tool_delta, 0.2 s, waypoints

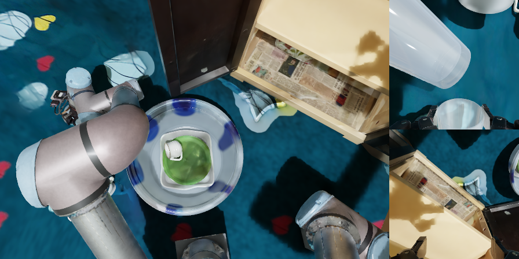R 463 479 237, -10 88 46, -99 -3 -17, 87. L -484 1061 318, -36 92 -17, -62 -37 -69, 62. Camera 1101, 0 97 25, 100 0 0

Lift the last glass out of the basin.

R500500500500500500501 L501498505500500500460
